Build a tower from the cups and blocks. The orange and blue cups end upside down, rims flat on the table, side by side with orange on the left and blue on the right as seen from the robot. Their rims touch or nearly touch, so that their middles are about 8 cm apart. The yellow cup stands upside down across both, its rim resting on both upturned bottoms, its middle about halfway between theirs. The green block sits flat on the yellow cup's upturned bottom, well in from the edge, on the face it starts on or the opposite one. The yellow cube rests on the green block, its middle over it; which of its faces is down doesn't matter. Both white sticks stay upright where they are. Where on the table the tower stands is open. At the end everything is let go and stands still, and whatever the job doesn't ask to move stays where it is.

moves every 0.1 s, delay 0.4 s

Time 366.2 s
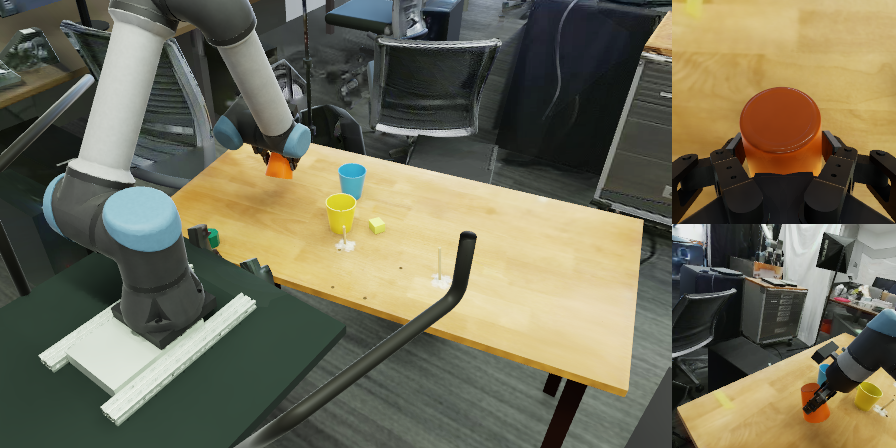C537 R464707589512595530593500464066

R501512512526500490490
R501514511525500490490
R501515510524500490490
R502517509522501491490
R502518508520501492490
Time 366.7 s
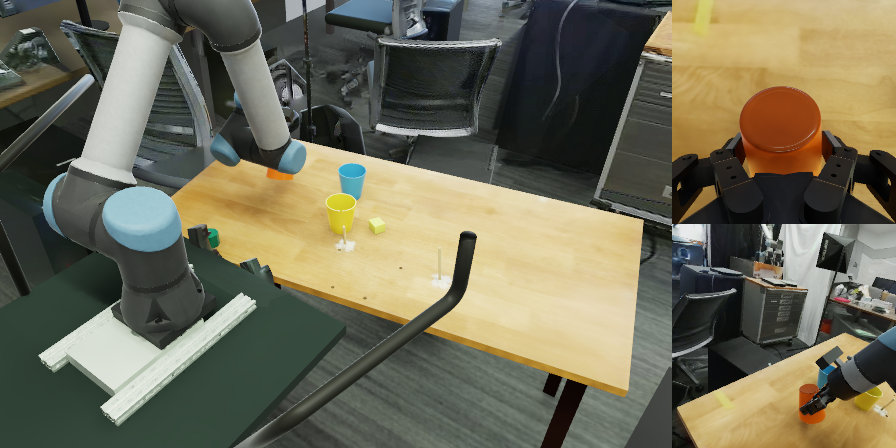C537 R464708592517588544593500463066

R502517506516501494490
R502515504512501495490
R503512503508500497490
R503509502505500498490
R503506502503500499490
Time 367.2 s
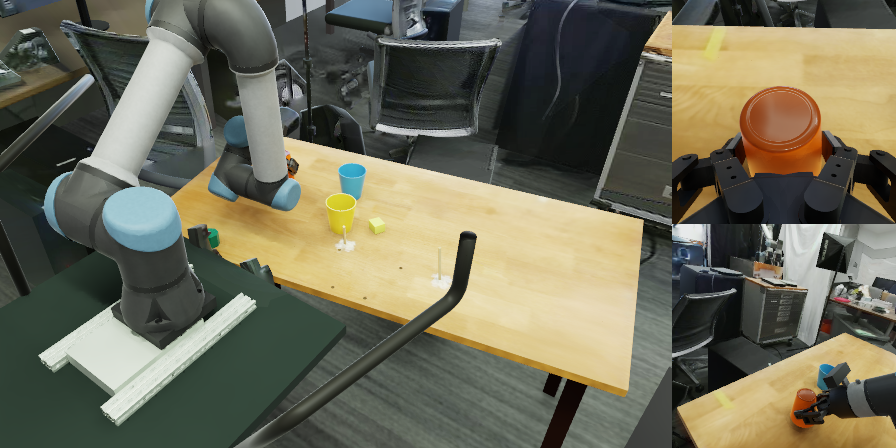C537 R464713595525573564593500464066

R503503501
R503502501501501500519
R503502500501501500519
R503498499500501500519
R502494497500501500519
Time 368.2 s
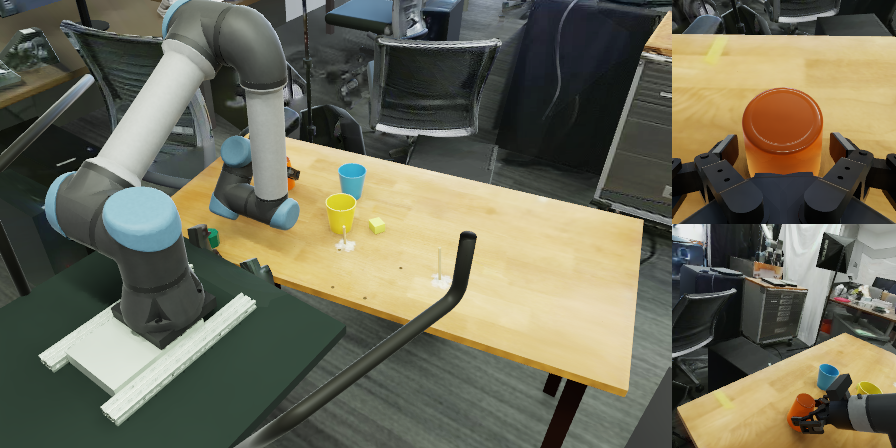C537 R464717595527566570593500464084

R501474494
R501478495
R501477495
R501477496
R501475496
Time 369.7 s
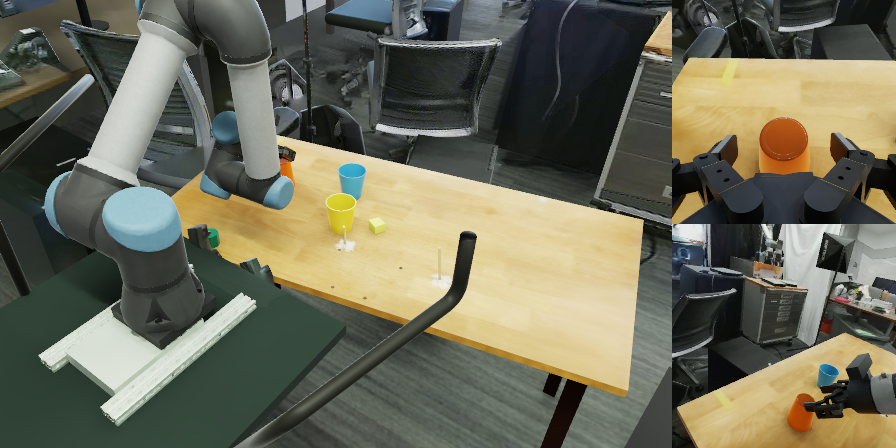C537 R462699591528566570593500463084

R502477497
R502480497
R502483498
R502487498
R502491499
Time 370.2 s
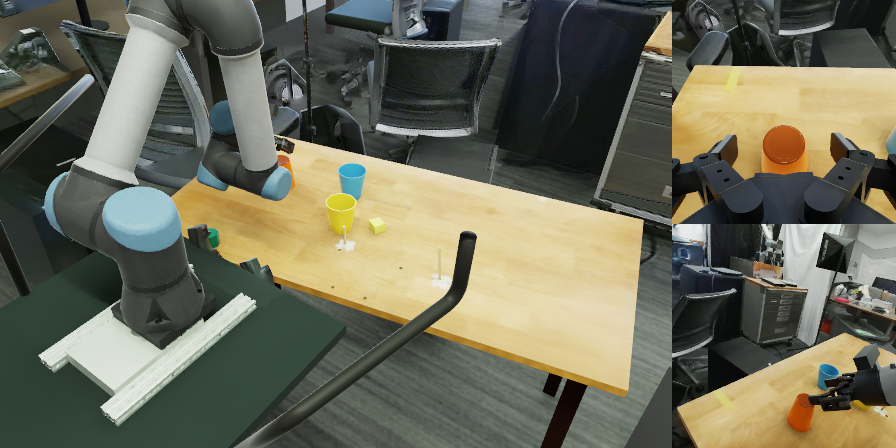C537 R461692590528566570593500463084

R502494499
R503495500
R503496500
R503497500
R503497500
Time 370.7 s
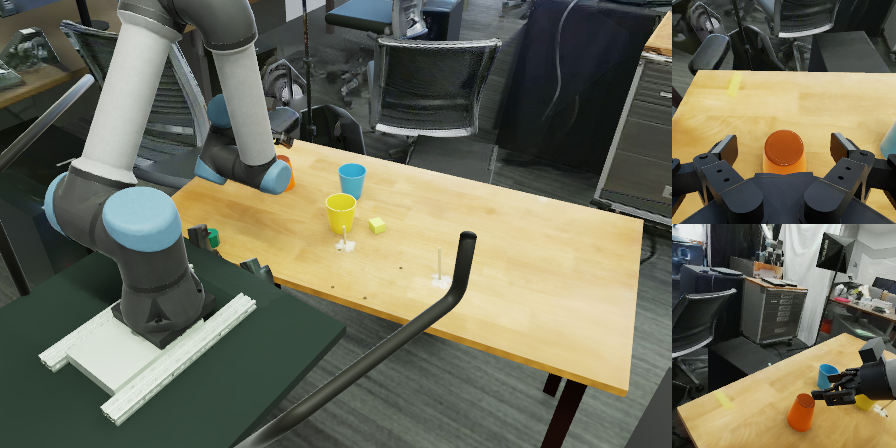C537 R461688589528566570593500463084

R502498500
hold
hold
hold
hold
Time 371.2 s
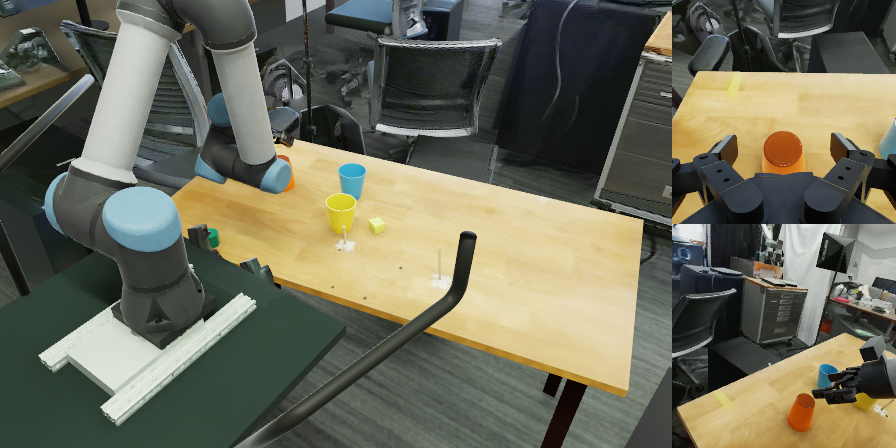C537 R462687589528566570593500463084

hold
R503502500500502501500
R513507500498507502500
R527515499497516504500
R543523497495526505500
R558530494494537506500
R568534490494545505500
R574534485495551503500
R575531481497554501500
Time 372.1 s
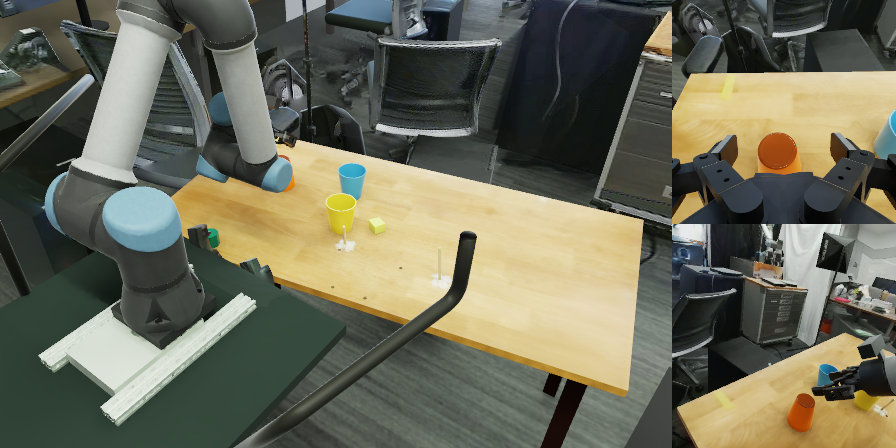C537 R465688589531567568591501458084

R573525478499554497500
R566519477500551495500
R557513478501546492500
R545508481502538492500
R532505486502528493500
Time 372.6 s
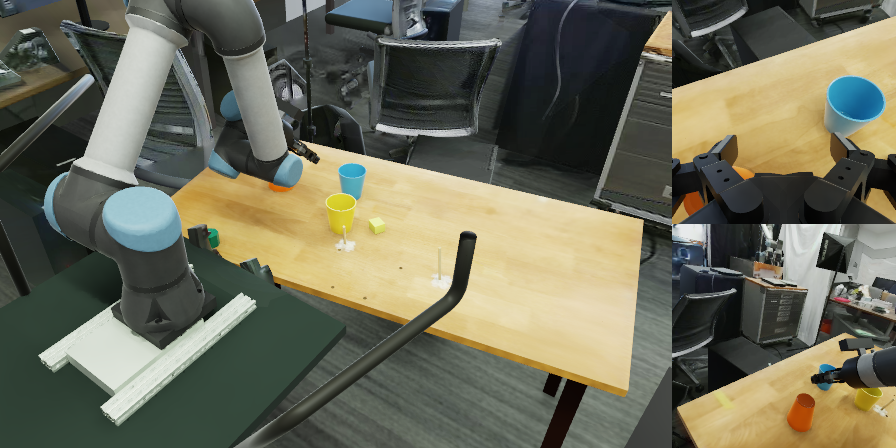C537 R485697585554572544562501421084

R520503491501518495500
R510502495501510497500
R504502498500505498500
R501503500
R499503500
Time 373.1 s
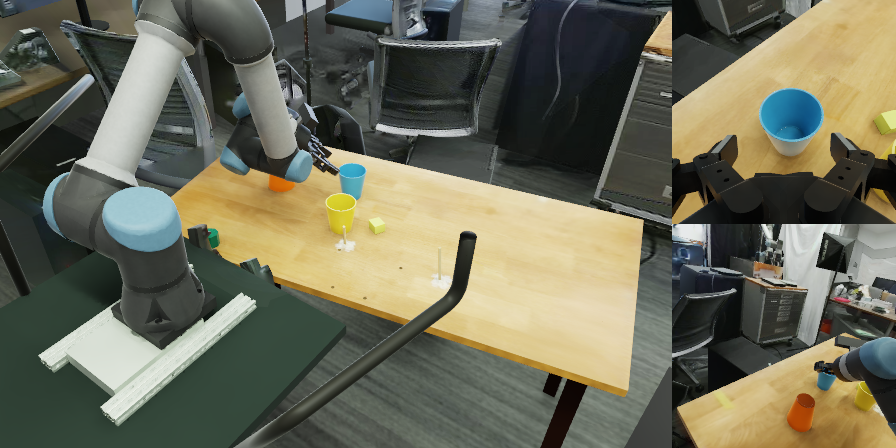C537 R502700579572567516521500402084

R499503501
R499503501
R499502501
hold
hold
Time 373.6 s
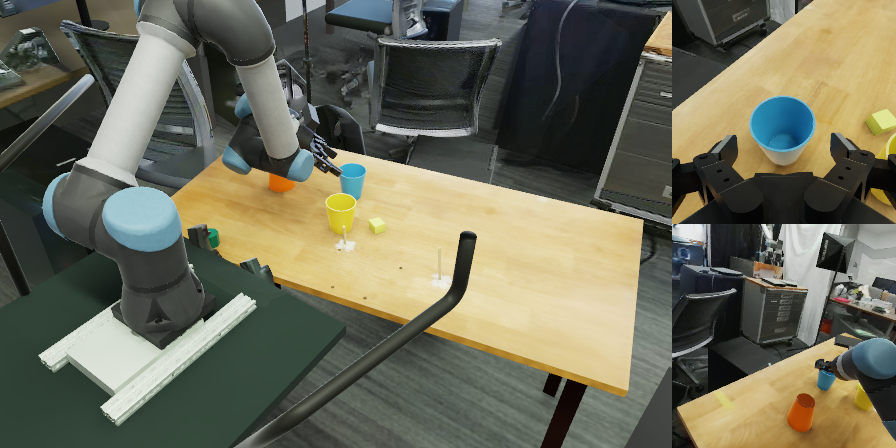C537 R504700578575565511515500401084

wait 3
R501502500
R503505500
R505510500
R507513501
R510516501
R511517501
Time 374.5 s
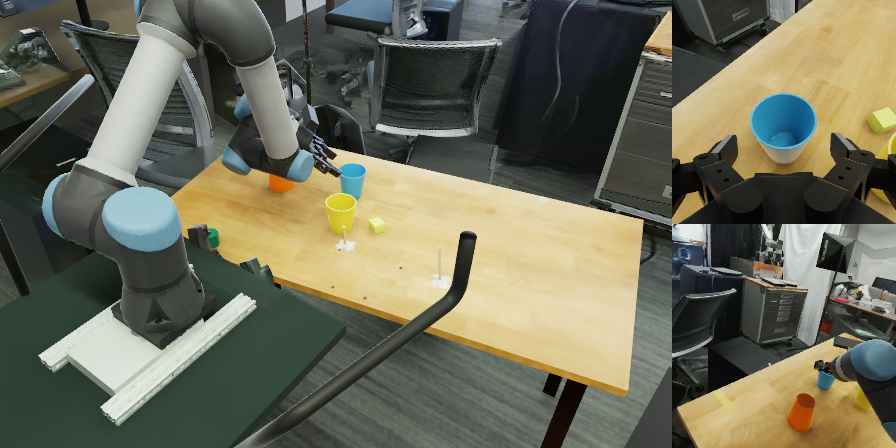C537 R504701579575565511515500401084

R513518502
R513518502
R514518502
R515518501
R515517501
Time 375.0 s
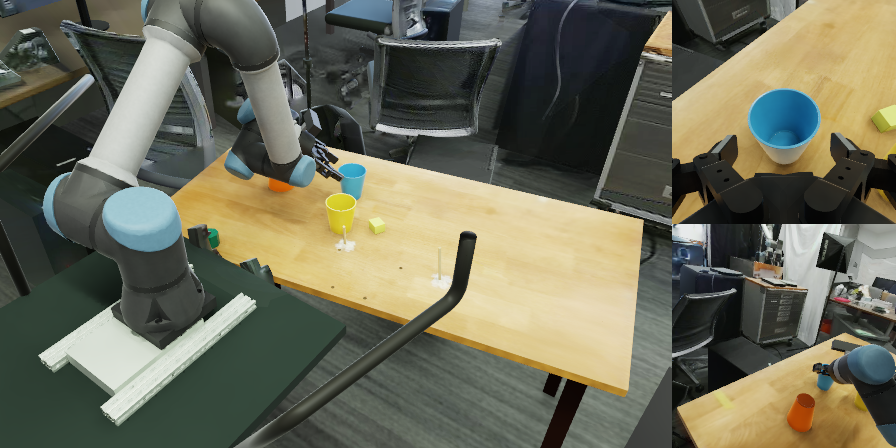C537 R505705579575566511515500401084

R516517501
R513512501
R512510501
R511509501
R509507500500501500460
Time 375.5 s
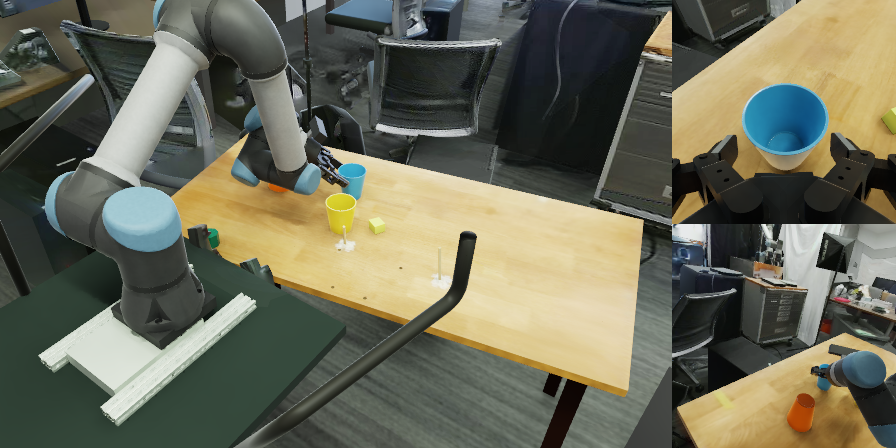C537 R509710580575566511515500401084

R508505500500501500460
R506503499500500500460
R504502499
R503501499500500500460
R502501499500500500460
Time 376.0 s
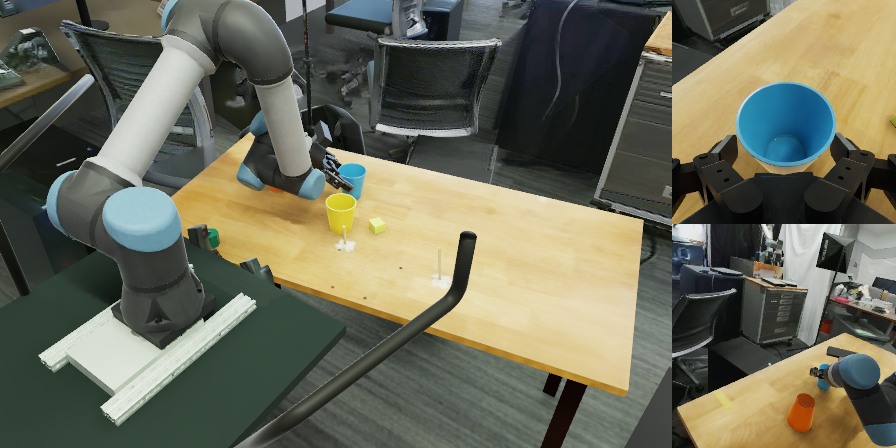C537 R512714580575566511515500401084

R502499499500501504460
R501496499499501509460
R499493499498500517490
R496491499497500524490
R493489499496500529490
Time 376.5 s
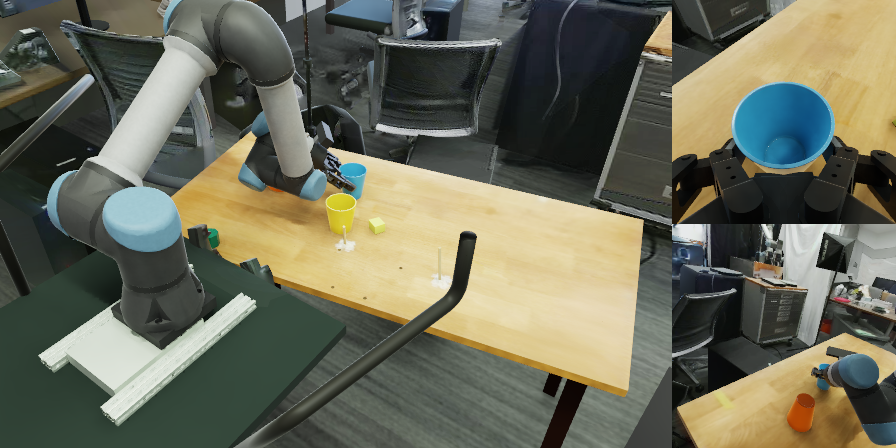C537 R513714581575566511515500401067

R491488499496500532490
R491488499495501533490
R491488500495501534490
R493489500495501534490
R495490500496501534490
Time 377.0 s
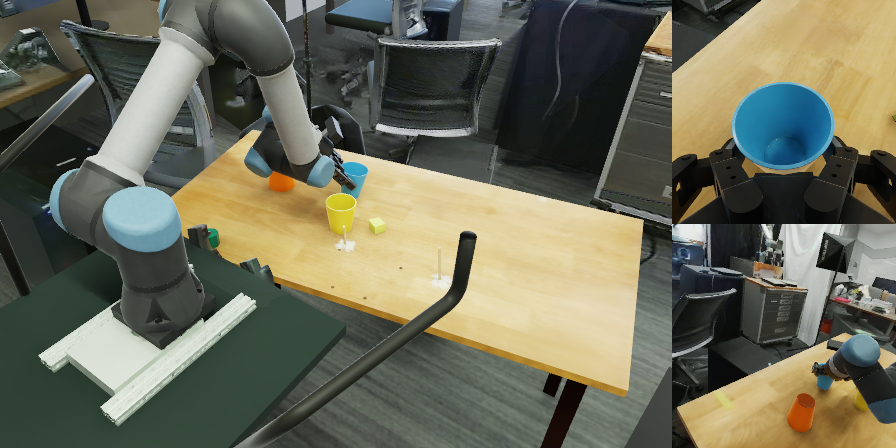C537 R513713581561578509515500401067

R495491500496501534490
R495490500496501534490
R494489501496500534490
R493488501496500534490
R492487502496500534490
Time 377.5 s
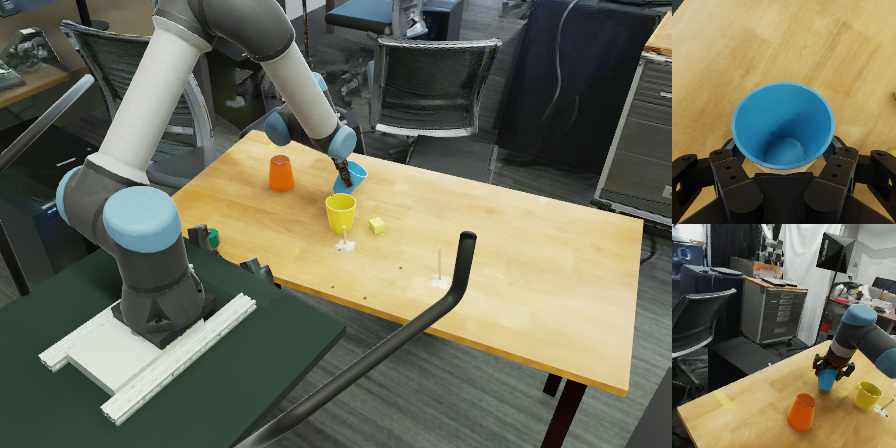C537 R510712580530595504515499401067

R491487502496500534490
R491489501496500531490
R492490501496501528490
R494492501497501520490
R497494500498501512490
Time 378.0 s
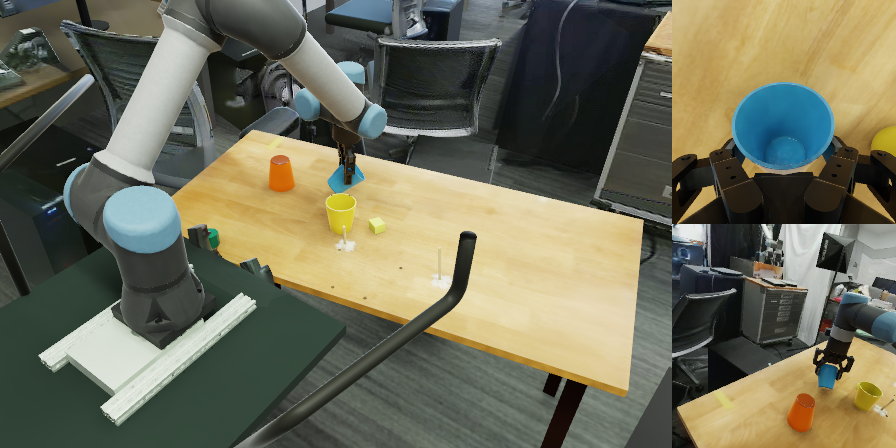C537 R508710581494600499515500401067

R498496500499500507490
R499498500500500503490
hold
hold
hold
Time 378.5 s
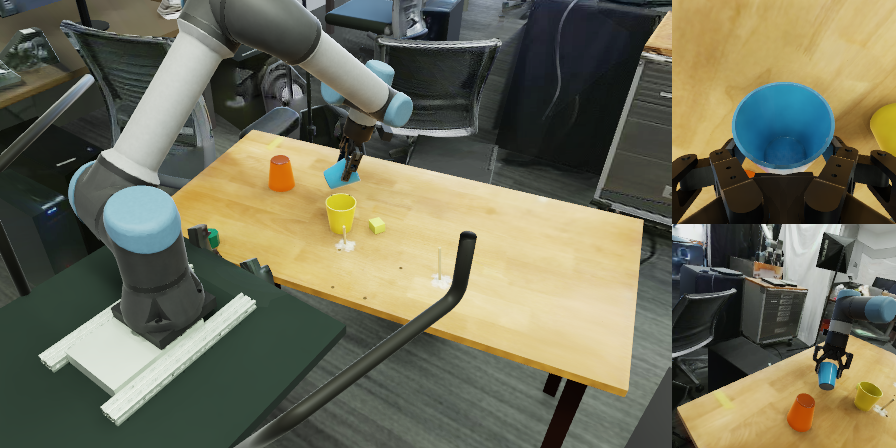C537 R506707581469595495515500401067

hold
R500506500499500504490
R499511500499500508490
R499517500498500512490
R498521500498500514490
R498521499497500516490
R498521499497500517490
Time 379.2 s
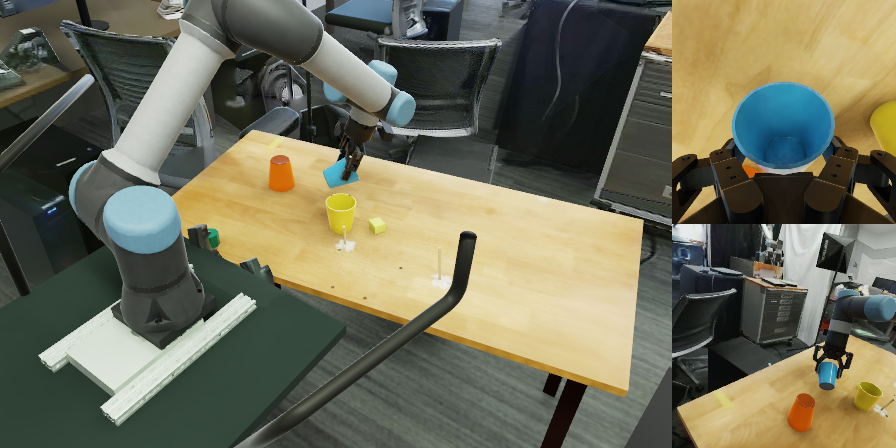C537 R505707581466594495515500401067

R498517499498500514518
R498513500498500511518
R499509500500500504518
R500506500500500499518
R501505500502500489516
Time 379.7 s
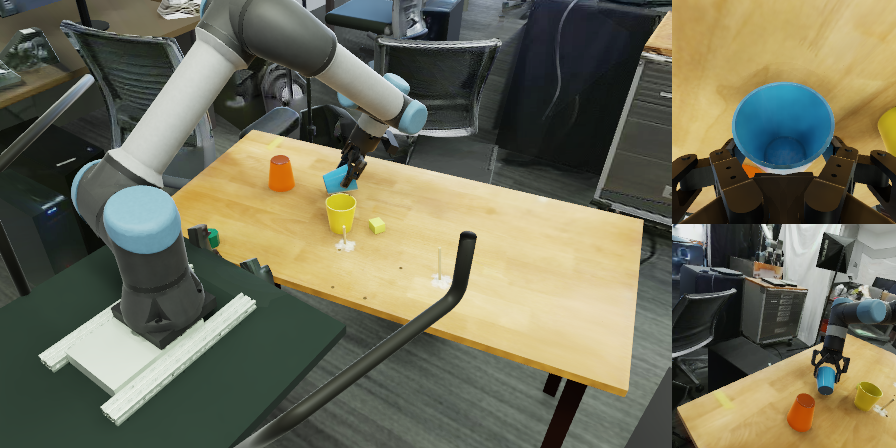C537 R505713581453588493515500401067

R501505500503500481500
R501504500504500474500
R501503501504500469500
R501502501505500467500
R501501502505500466500
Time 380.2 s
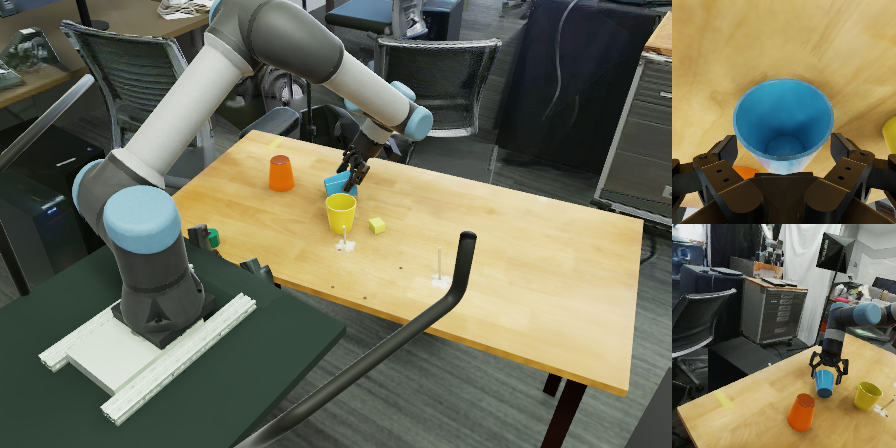C537 R505716581450586493515500401085

R501500502505500466500
R501500502505500466500
R501499502505500465500
R501499502505500465500
R501499501506500465500
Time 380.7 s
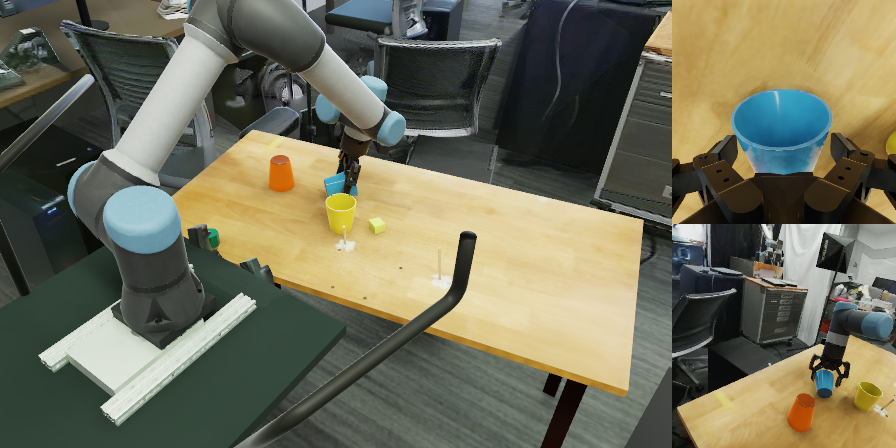C537 R506718581478598496515500401085

R501498501506500465500
R501498501506500466500
R500500501505500466500
R500501500505500466500
R499501500505500466500
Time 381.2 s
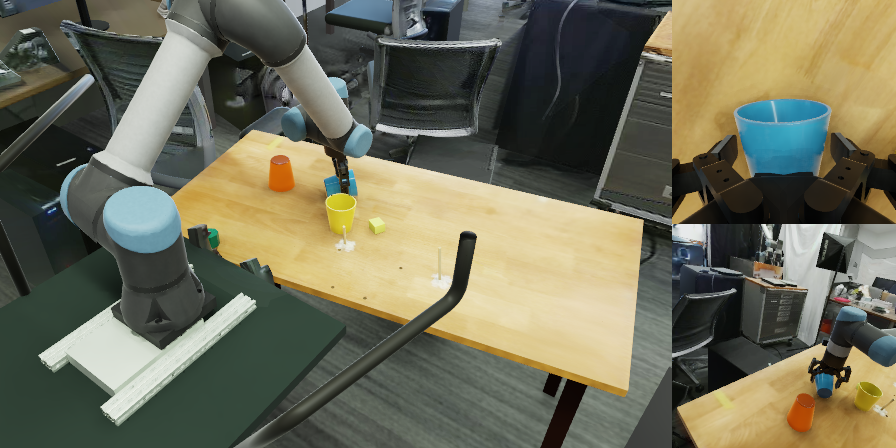C537 R507719581514599501515499401085

R499501500505500470460
R498501499504500475460
R497500499503500483460
R497500499502500490490
R497500499501500494460
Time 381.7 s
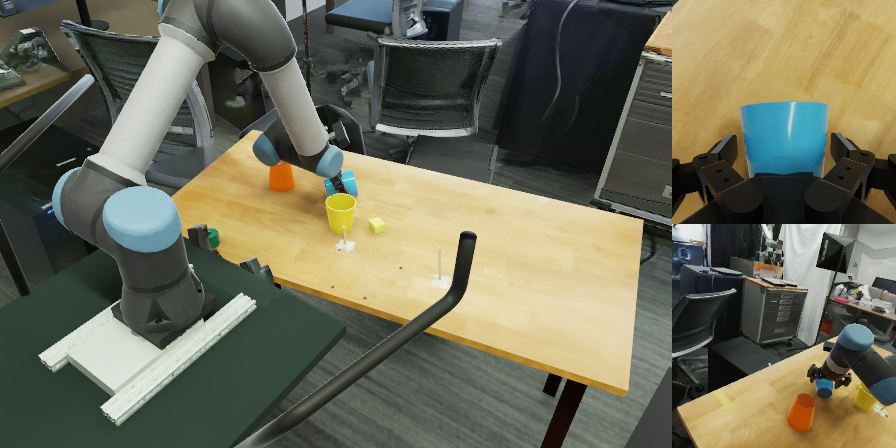C537 R508720581548588507515500401085

R497501499500500497460
R496499499499500503460
R496496499498500508460
R494492499497500517490
R493488500497500524490
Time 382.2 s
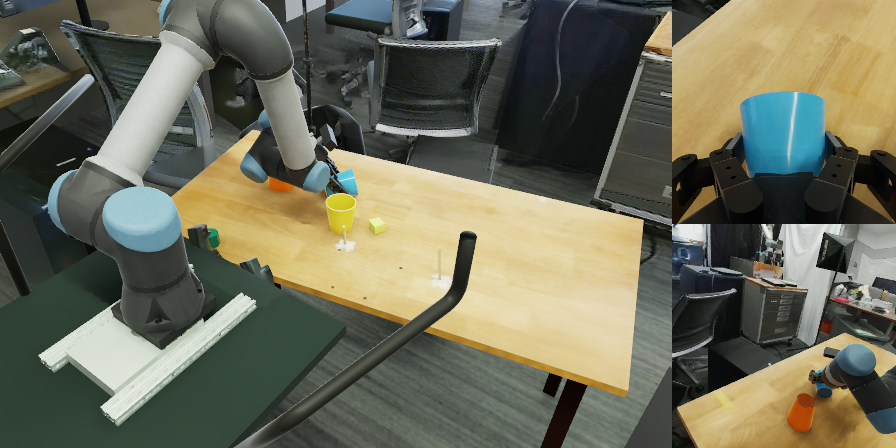C537 R508719581562578509514500401067

R490485500496500529490
R487483500496500532490
R484483500496501534490
R482482500496501534490
R486485500497501526490
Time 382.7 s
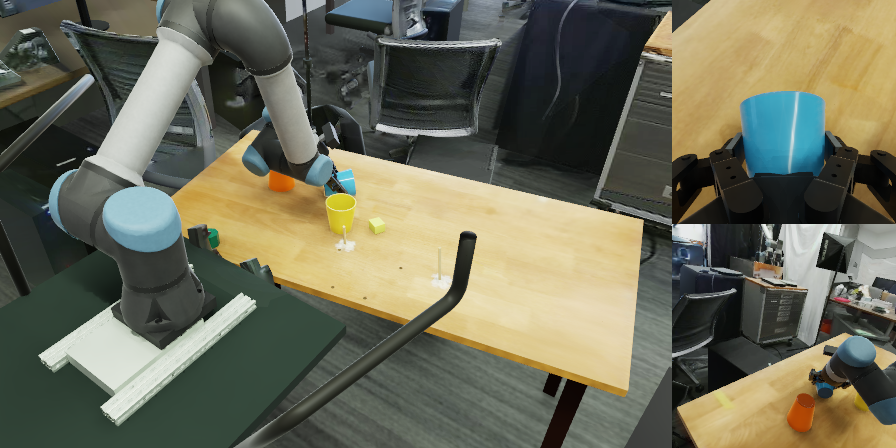C537 R506719581554584507515499401067

R485486501497501526490
R486488501497501525490
R488489501498501522490
R488489501498501522490
R489488501498501522490
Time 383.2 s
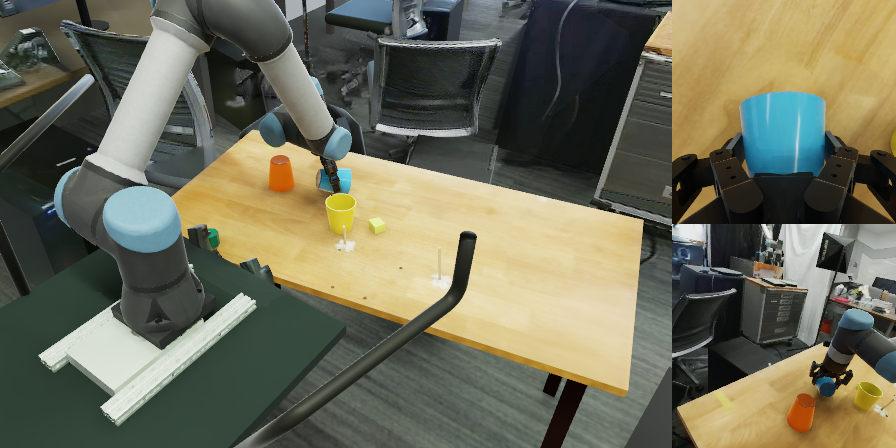C537 R501716581523597503515499401067

R489488502498501521490
R488486502497501525490
R486484502497501528490
R484483501496501531490
R483483501496501533490
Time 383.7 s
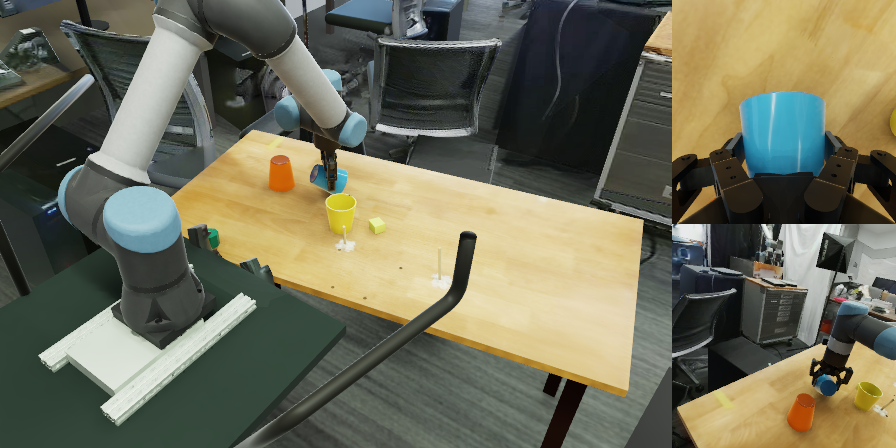C537 R497715581500600499515499401067

R484484500496501531490
R486485500497501528490
R490488500498501520490
R494491500499501513490
R498493500500501507490
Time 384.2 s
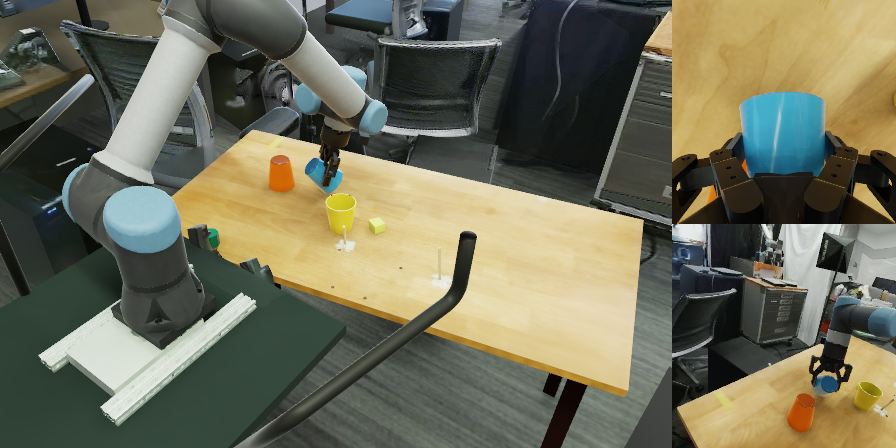C537 R492712581471596495515499401067

R500495500500501504490
R501496500
R501496500
R501497501
hold
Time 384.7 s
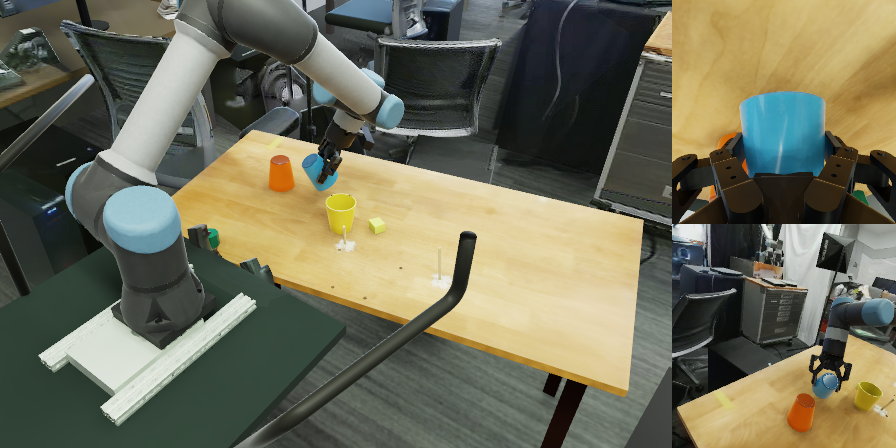C537 R489709581453588493515500401067

hold
hold
hold
hold
R497501500499499503490
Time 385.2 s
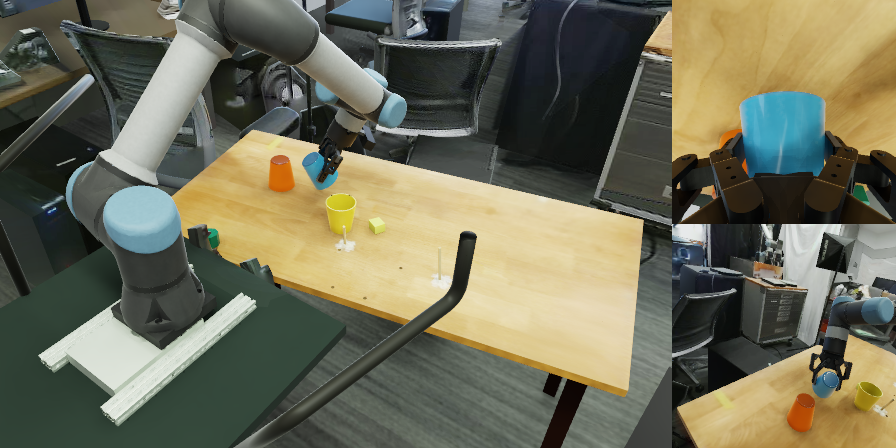C537 R489708581452587493514500401067

R493501500499499507490
R487504500498499514490
R482506500497500520490
R479508500497500524490
R478510500496500526490
R478512500496500526490
R478513500496500526490
R480515500496500524490
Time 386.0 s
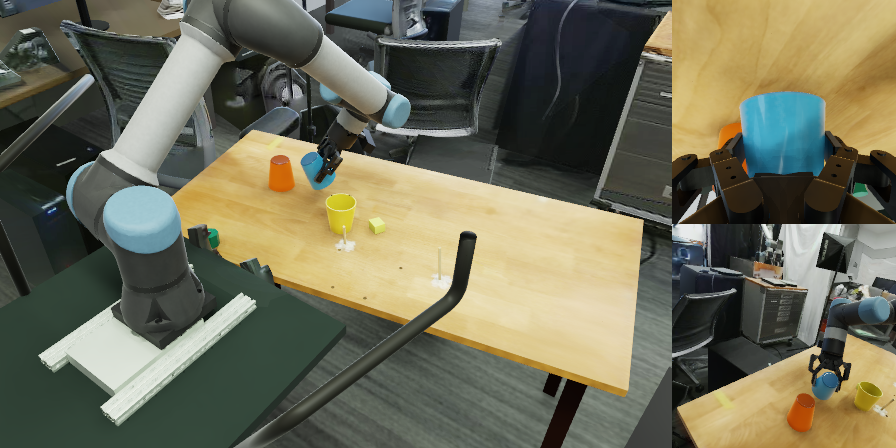C537 R486709581444582491515500401067

R481516500497500523490
R484516500497500519490
R487515500498501516490
R490513500498501511490
R493511500499501508490
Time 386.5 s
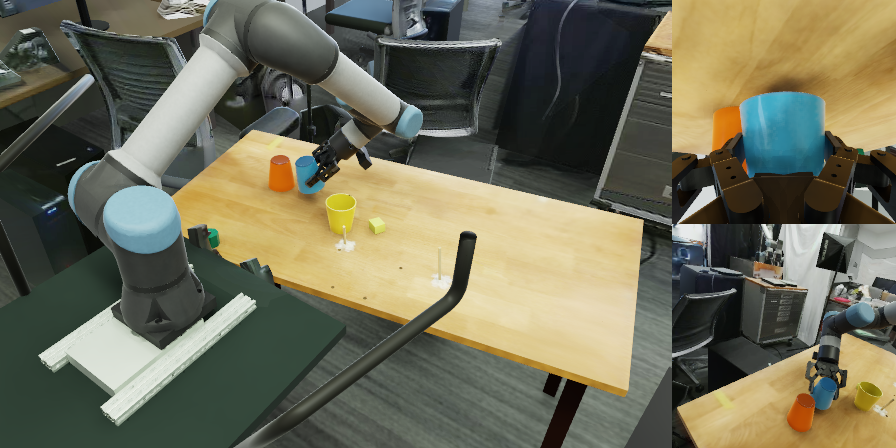C537 R480712582425565488515500401067

R496508500499500505490
R498506499500500503490
R499504499
R499503499
R499502499500500501518
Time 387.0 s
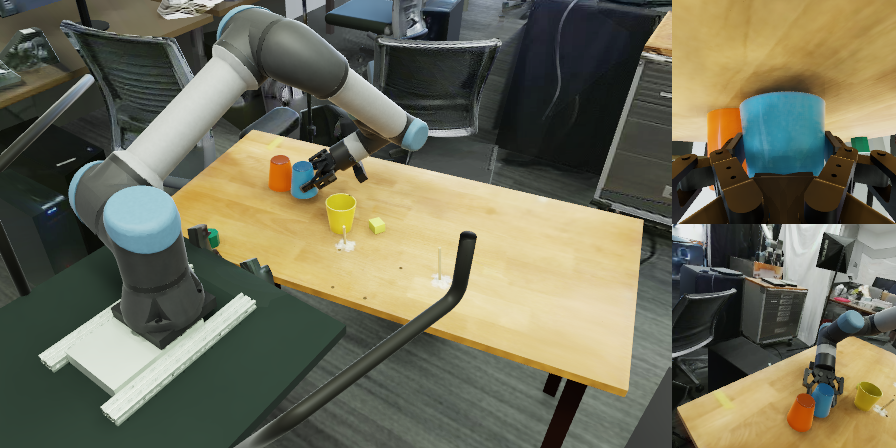C537 R476716582416553487515500401067

R499502499500500501518
R501498500500500501518
R504493500500500501518
R506488501500500500516
R508483501
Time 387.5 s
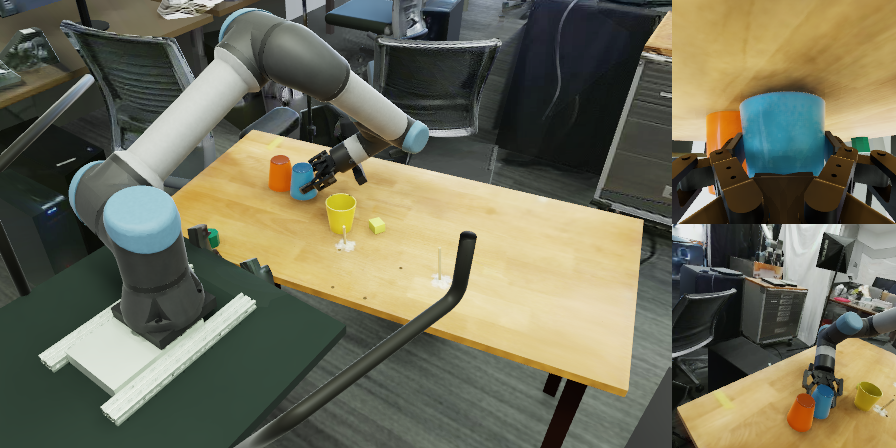C537 R476716582415551487515500401067

R509479501
R510476502
R510474502
R510473502
R511473502
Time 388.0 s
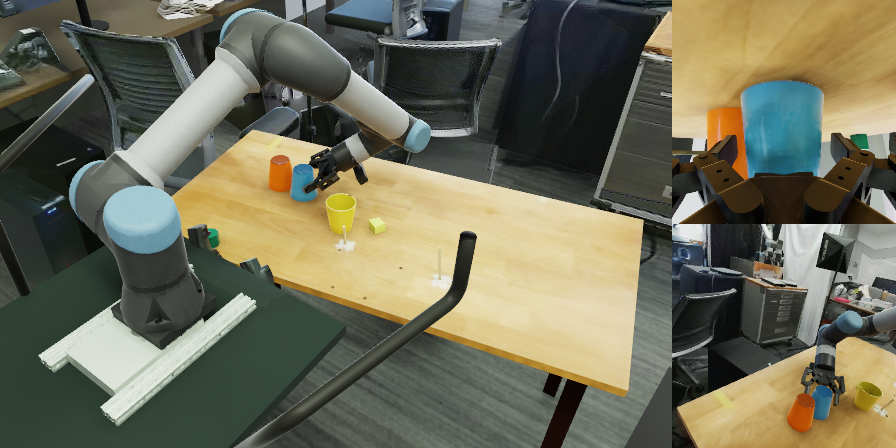C537 R477715582415550487515500401085

R510473502
R510472502
R509472502
R509472502
R509471502
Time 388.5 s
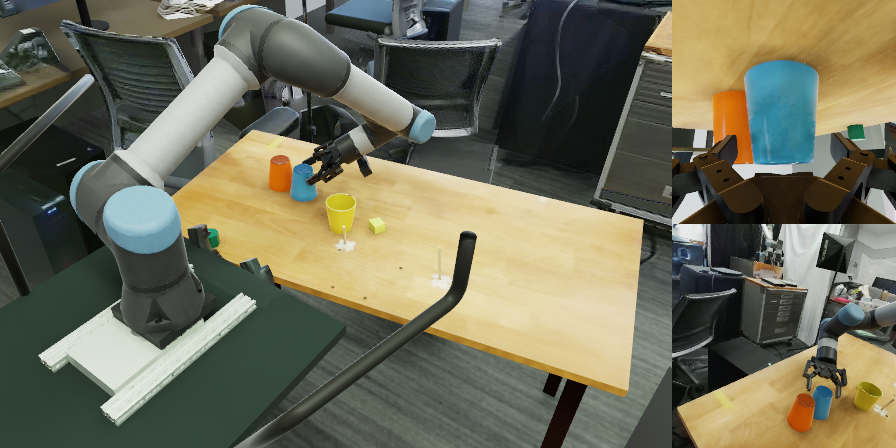C537 R480709582415550487515500401085

R509471502
R509471502
R508474502
R507477501
R505483501
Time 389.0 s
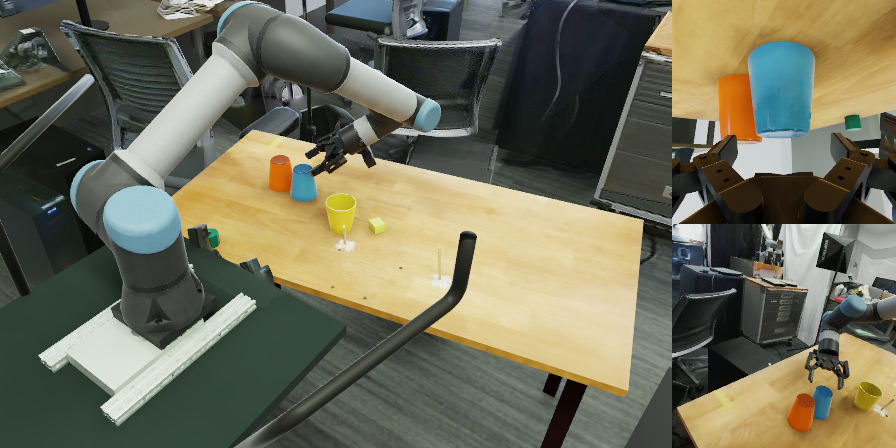C537 R482702582414550487515500401085

R504487501
R503491501
R502493501
R502494501
R501495501
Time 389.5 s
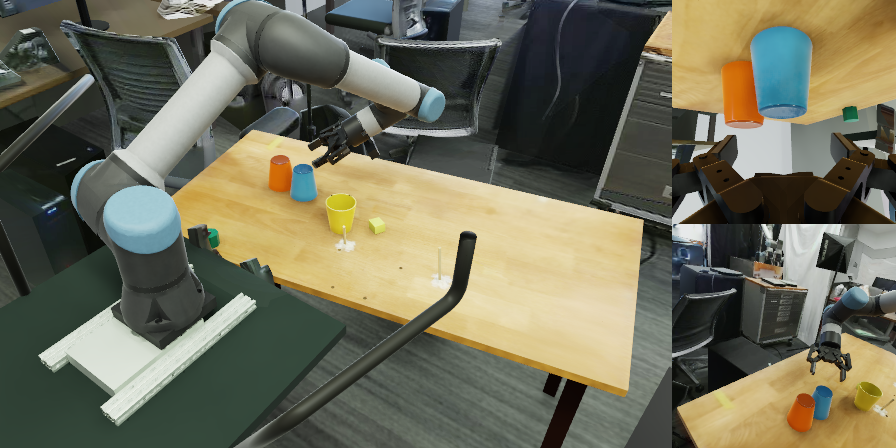C537 R484696583414550487515500401085

R501495500
R501496500
R500498500
hold
hold
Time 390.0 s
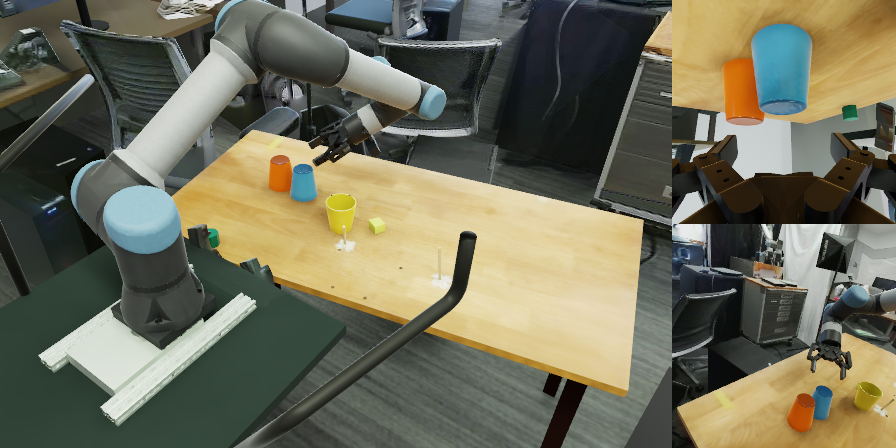C537 R484694583415551487515500401085

hold
R499502500
hold
hold
hold
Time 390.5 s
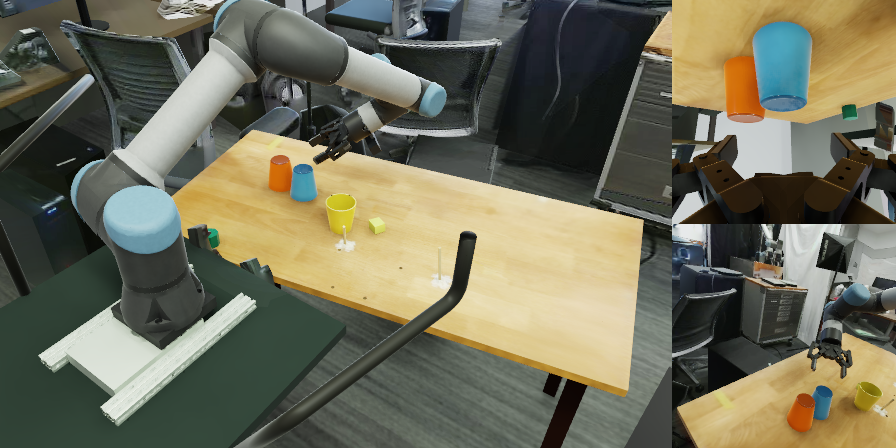C537 R485693583415551487515500401085

hold
R501502496500498500500
R506505484500491499500
R514508468500481498500
R525509450500470497500
R537509435500460497500
R548506426500453498500
R557502425500449499500
R561498430499450501500
R558495440498456503500
R547495456498465503500
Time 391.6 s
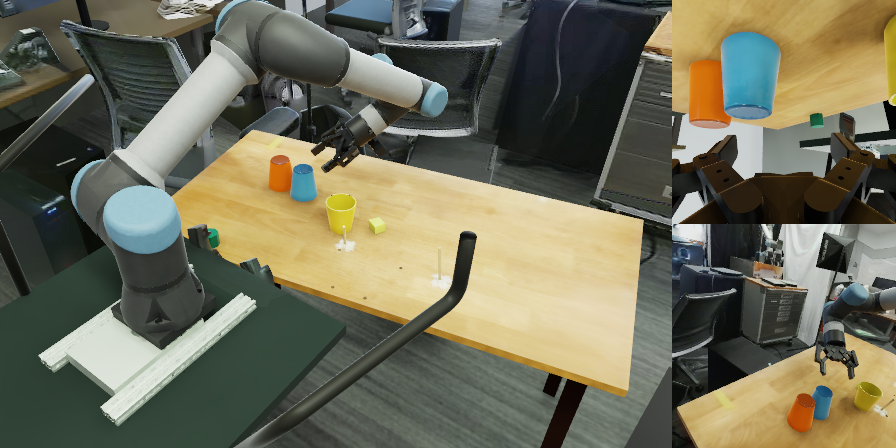C537 R490695572421553469536500407085

R532496472498477503500
R520497484499486502500
R510499492499493501500
R505500497499496501500
R502500499
